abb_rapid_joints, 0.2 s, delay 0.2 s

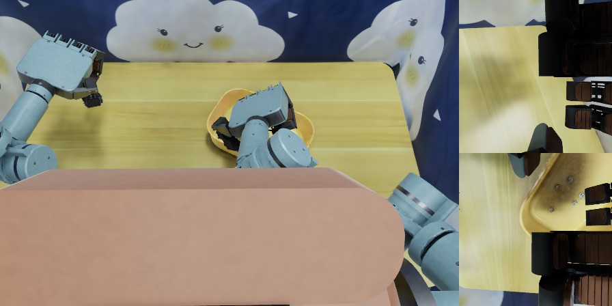R joints 145 -109 -139 -77 -24 92 23, 401 -98 116, -39 -35 -85, -86 48 19, 69, tips -73 -65 114, -91 -146 119, -68 -159 116, -14 -82 62, 5 -92 52. L joints -31 106 -117 120 -13 -88 31, 508 274 167, 2 15 -99, 100 9 4, 21, tips -72 82 101, -70 109 105, -48 122 106, -12 82 60, 8 91 52. Camera 8 -14 846, 44 -2 -90, -1 -100 1
T_ROB_R: MoveAbsJ [145.1,-109.0,-139.3,-76.6,-23.8,92.4,22.7], vmax, fine, tool0;
T_ROB_R: g_MoveTo 69.4;
T_ROB_R: Set_thumb [-73.4,-65.0,114.1];
T_ROB_R: Set_index [-90.7,-145.7,119.1];
T_ROB_R: Set_middle [-67.8,-158.6,116.1];
T_ROB_R: Set_ring [-14.1,-81.7,62.2];
T_ROB_R: Set_little [5.3,-91.8,52.0];
T_ROB_L: MoveAbsJ [-31.2,105.8,-117.0,120.4,-13.2,-87.6,30.6], vmax, fine, tool0;
T_ROB_L: g_MoveTo 20.5;
T_ROB_L: Set_thumb [-71.8,81.9,100.6];
T_ROB_L: Set_index [-69.8,109.0,105.2];
T_ROB_L: Set_middle [-48.0,122.0,105.9];
T_ROB_L: Set_ring [-12.1,81.8,59.6];
T_ROB_L: Set_little [8.3,91.3,51.9];

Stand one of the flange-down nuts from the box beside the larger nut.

T_ROB_R: MoveAbsJ [145.5,-111.6,-144.0,-69.8,-30.9,90.1,31.2], vmax, fine, tool0;
T_ROB_R: g_MoveTo 52.0;
T_ROB_R: Set_thumb [-72.6,-70.7,110.0];
T_ROB_R: Set_index [-82.5,-129.4,117.5];
T_ROB_R: Set_middle [-60.0,-142.1,115.3];
T_ROB_R: Set_ring [-14.1,-81.8,62.5];
T_ROB_L: g_MoveTo 21.5;
T_ROB_L: Set_thumb [-72.3,82.3,100.3];
T_ROB_L: Set_index [-69.8,108.9,105.1];
T_ROB_L: Set_middle [-48.1,122.2,106.0];
T_ROB_L: Set_ring [-12.1,82.1,60.2];
T_ROB_L: Set_little [8.3,91.3,52.1];
